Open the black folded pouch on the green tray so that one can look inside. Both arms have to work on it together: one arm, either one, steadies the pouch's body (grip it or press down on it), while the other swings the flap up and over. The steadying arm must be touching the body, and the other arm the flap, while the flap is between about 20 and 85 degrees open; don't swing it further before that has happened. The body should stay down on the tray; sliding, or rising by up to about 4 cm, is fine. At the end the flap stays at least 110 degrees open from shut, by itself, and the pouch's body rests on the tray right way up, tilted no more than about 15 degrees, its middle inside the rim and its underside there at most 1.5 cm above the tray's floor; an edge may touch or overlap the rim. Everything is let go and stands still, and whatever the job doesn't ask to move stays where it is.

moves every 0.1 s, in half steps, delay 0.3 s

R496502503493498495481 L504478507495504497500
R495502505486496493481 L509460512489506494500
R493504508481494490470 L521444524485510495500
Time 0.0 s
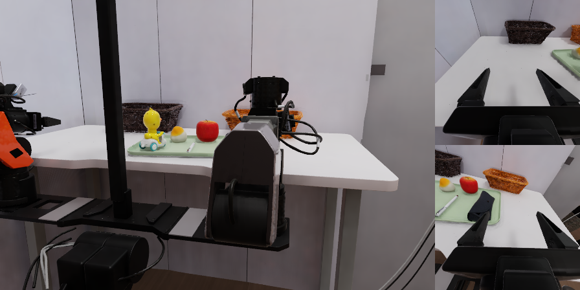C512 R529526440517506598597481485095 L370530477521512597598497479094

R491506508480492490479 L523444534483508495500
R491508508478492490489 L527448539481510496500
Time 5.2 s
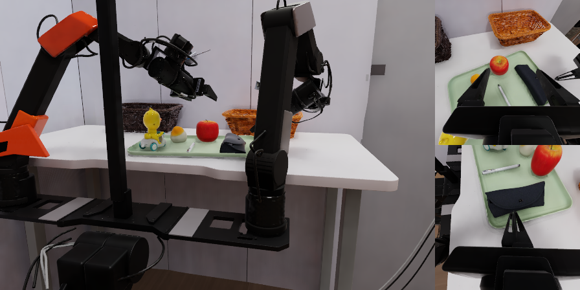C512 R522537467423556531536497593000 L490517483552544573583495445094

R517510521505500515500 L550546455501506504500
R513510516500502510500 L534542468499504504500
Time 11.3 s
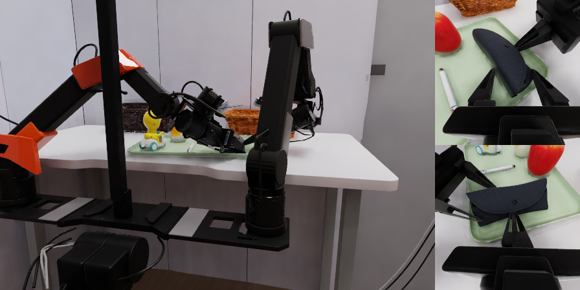C512 R516546473418547533537500593000 L508548464557546569578498437072

R481464508 L498510500
R480466510504492499500 L498510500
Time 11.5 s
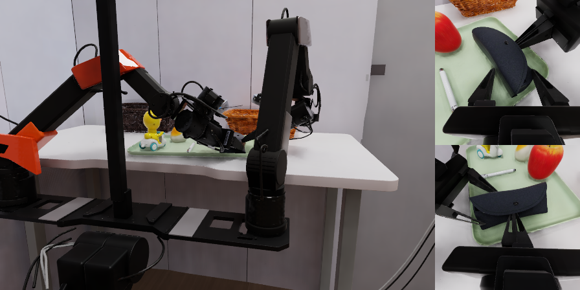C512 R515543473418547532537501593000 L508548464557546569578498437072

R480466510504488499500 L498510500
R478470513502488500500 L498510502
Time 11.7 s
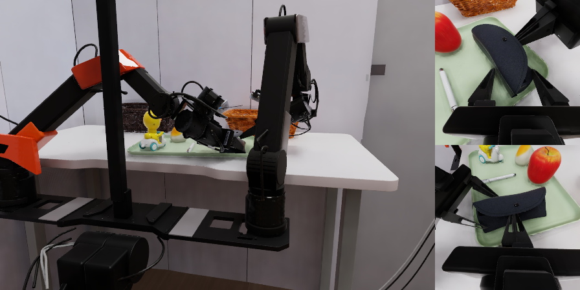C512 R513540474418547532537501593000 L508548464557546569578498437072

R474476514502488500500 L498510502
R468482515502488500500 L498510500
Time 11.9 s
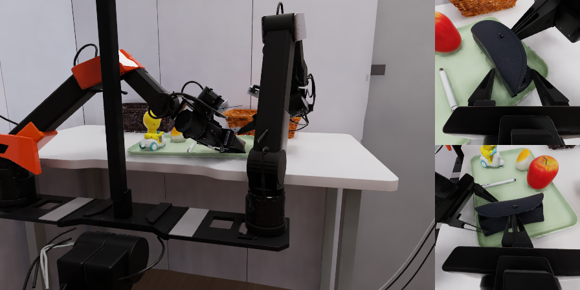C512 R511537475417547530534501594000 L508548464557546569578498437072

R466484515500488500500 L498510500
R466490513500488500500 L498510500
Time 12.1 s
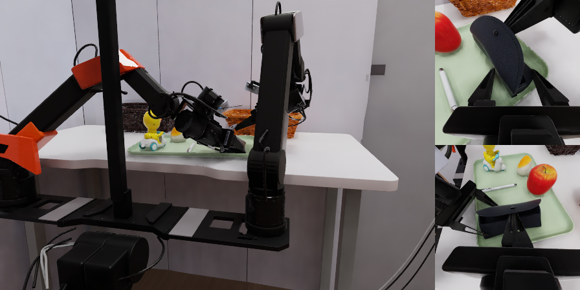C512 R509535476416547527530500595000 L508548464557546569578498437072

R468496513500490500500 L498510500
R475502509500492500500 L498508500
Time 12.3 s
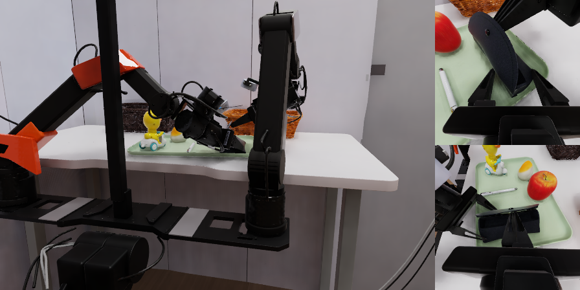C512 R506533478415547524527499596000 L508548464557546569578498437072

R481504508502492500500 L498508500
R483506506500494500500 L498508500
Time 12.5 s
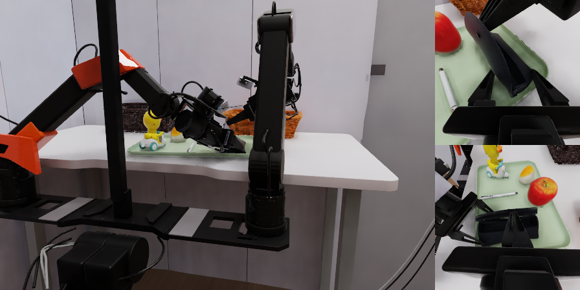C512 R503532479414547521524500597000 L508548464557546569578498437072

R483506506500494500500 L500508500
R484506503500494500500 L500508500
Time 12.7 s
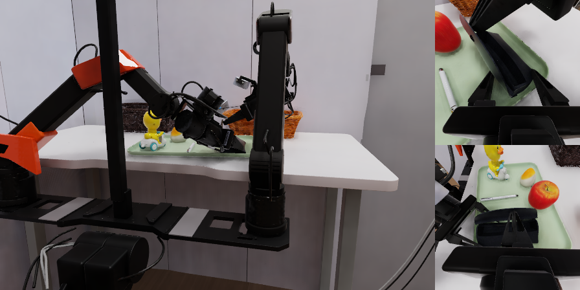C512 R501533479414547519521499598000 L508548464557546569578498437072

R486508503 L498508500
R486508503500496500500 L498508500
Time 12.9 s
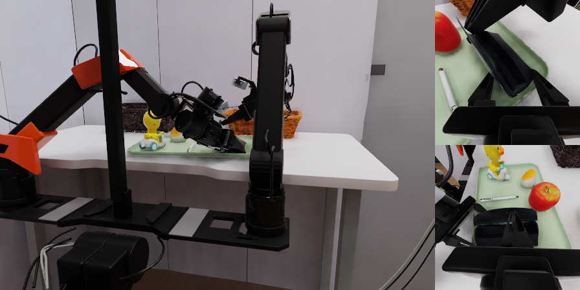C512 R500533480414547518520499598000 L508548464557546569578498437072

R488508501 L498508500
R491506498 L498506500
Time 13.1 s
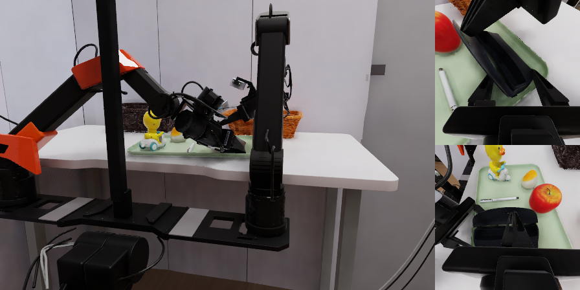C512 R499533480413547517519499598000 L508548464557546569578498437072

R493504497 L500506500
R496504499 L500506500
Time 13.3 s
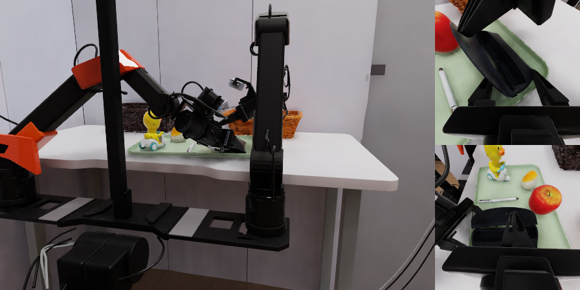C512 R498534481413547517518498598000 L508548464557546569578498437072

R496504499 L500506500
R497504496 L498506500
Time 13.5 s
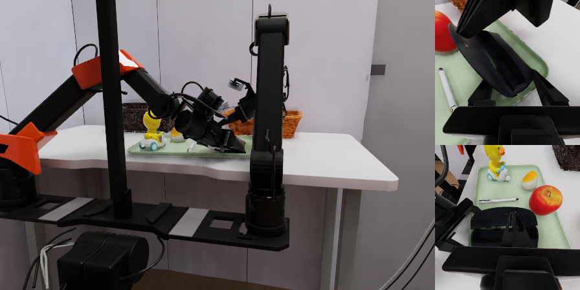C512 R498534481413547517518498598000 L508548464557546569578498437072

R497504496 L498506500
R498504498 L500506500
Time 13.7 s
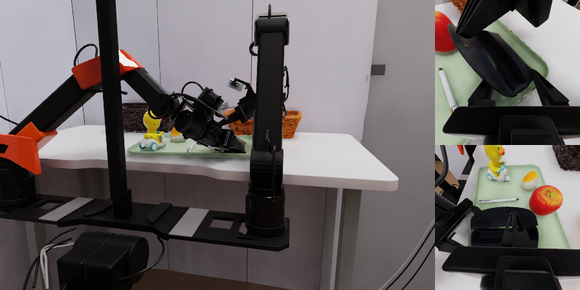C512 R498534481413547517518498598000 L508548464557546569578498437072

R498502498 L498506500
R498502498 L498506500
R498504498 L500506500
R497504496 L500506500
R498504498 L498506500
R498502498 L498506500
R498502498 L498506500
R498504498 L498506500
R497504496 L498506500
R498502498 L498506500
R498502498 L500506500
R498502498 L500506500
R497502496 L498504500
R498502498 L498504500
R498502498 L500504500
R498502498 L500504500
R498502498 L500506500
R498502498 L500504500
R505496497 L501488506
R516490497498502500500 L503474514
R530486496498508500500 L501472512500500500512
R540484498500512500500 L498472509499498496512
R546482496500514500540 L494470499501496494517
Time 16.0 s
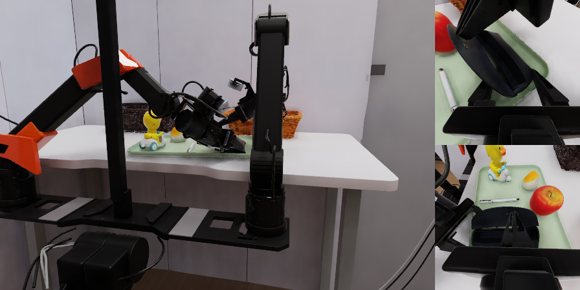C512 R498533480413547516518500598000 L509548465556547568577500436072

R550480496502514500540 L492468491501498494511
R550480496502516500540 L483466479501498494506
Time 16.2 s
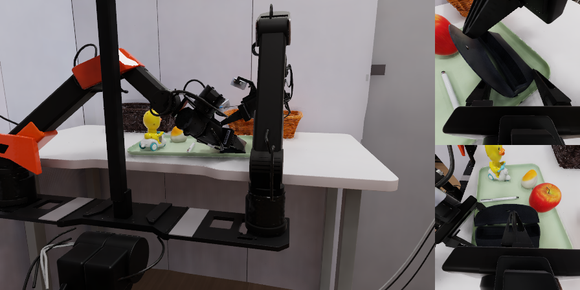C512 R503532480414547520523501597005 L508547466556548568577501436085

R548482496500516500540 L479460468501498494500
R542482495502514500540 L474454463501498494500
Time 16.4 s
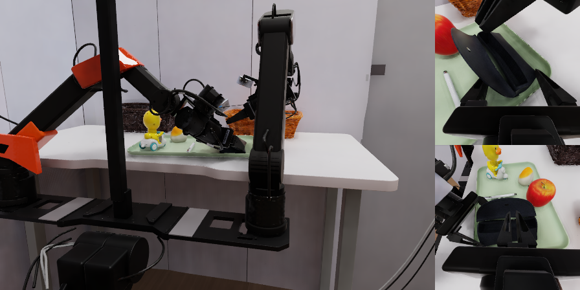C512 R507531479415547523526500597030 L507547466555548568577502436092

R534484497502510500535 L475450467500498492500
R524486497502508500519 L480450474500498490500
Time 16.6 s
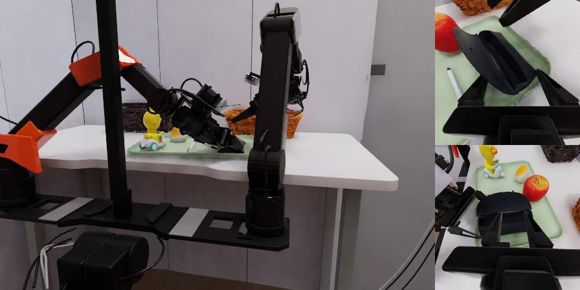C512 R512529479416547527531501595058 L505547462555549568577502436093

R516488499500506500507 L486452482500498490500
R510488498 L490454490500498492500
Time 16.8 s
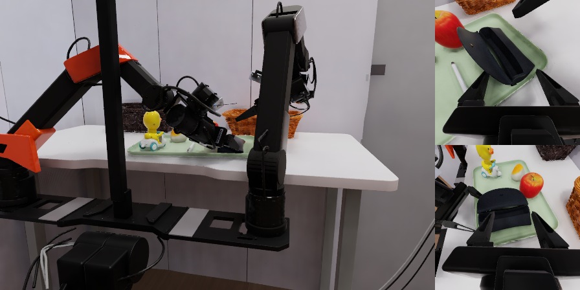C512 R515528479417547531535500594086 L502545459554549568577503436093

R506490499 L491456494500498492500
R504492499 L492458493498498490500
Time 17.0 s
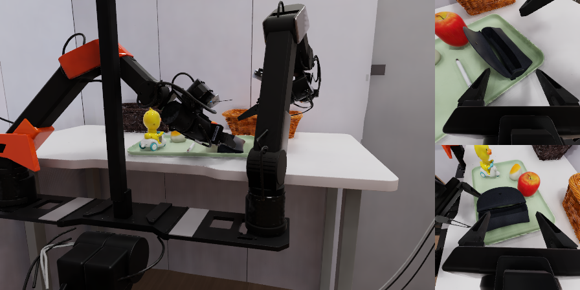C512 R517527478418547532537501593093 L500543457555549568577502436093

R504494499502502498500 L494460493498498490500
R506494501 L494460493500498492500
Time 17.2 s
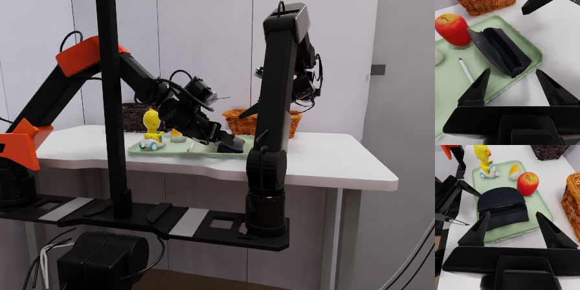C512 R517526478418547533537501593093 L499541456555549568577503436093

R506494499 L494460493500498492500
R504494499 L495462495500498492500
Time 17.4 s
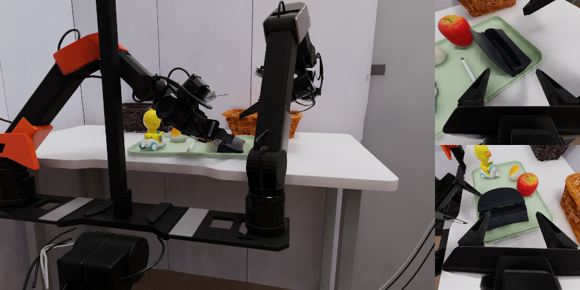C512 R518526478418547533538501593093 L498540456555549568577502436093

R502496500 L500466498500498490500
L502470500500498490500
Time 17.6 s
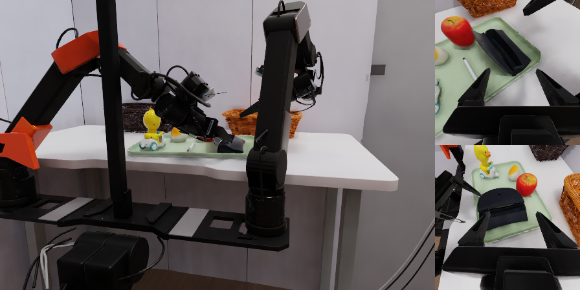C512 R518525478418547534538500592093 L497539455555549568577503436093

L502474502500498492500
L502474500498498492500
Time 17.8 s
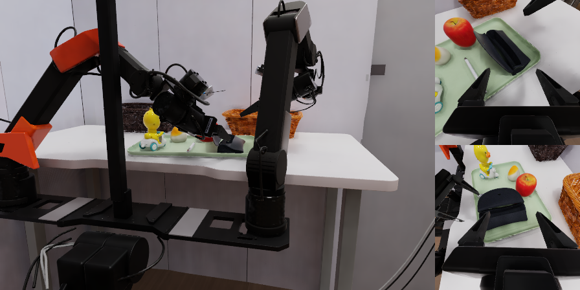C512 R518525478418547534538500592093 L497538455555549568577503436093

L502472500498498492500
L504472501500498490500
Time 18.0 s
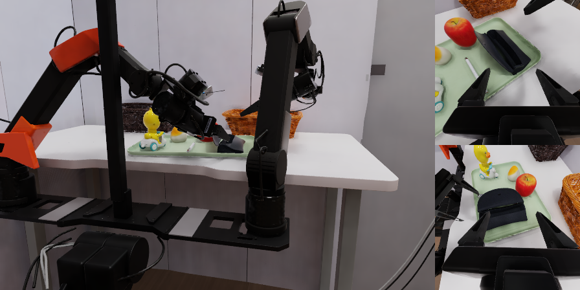C512 R518525479418547534538500592093 L496538455555549568577503436093

L504472501500498490500
L504472501500498490500
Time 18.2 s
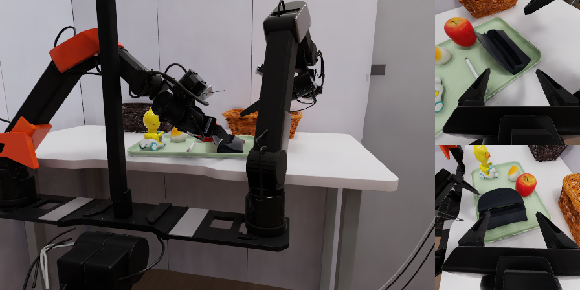C512 R518525478418547534538500592093 L496539455554549568577503436093

L504472501500498492500
L504472501500498492500
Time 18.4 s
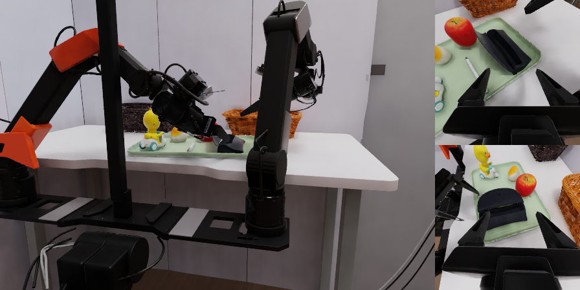C512 R518525478418547534538500592093 L496538455555549568577503436093

L504474499500498492500
L502474502500498492500
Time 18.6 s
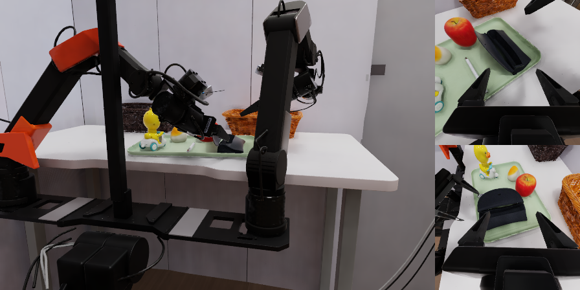C512 R518524478418547534538500592093 L496538455555549568577503436093

L504474499498498492500
L504474499498498492500
L504472501500498492500
L504474501500498492500
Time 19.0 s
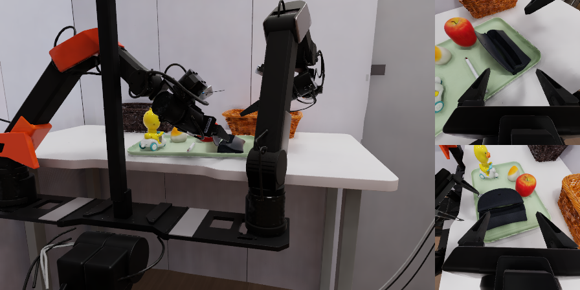C512 R518524478418547534538500592093 L496538455555549568577503436093

L504474501500498490500
L504474501500498490500
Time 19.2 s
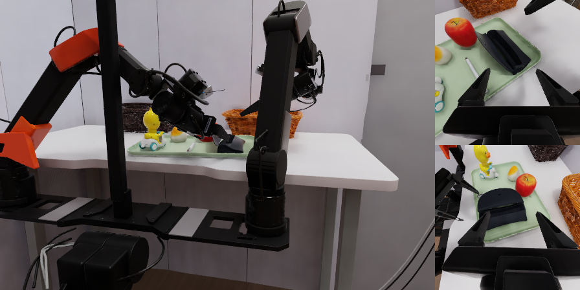C512 R518524478418547534538500592093 L496538455555549568577503436093

L502474502500498492500
L502474502500498492500
L504474499500498492500
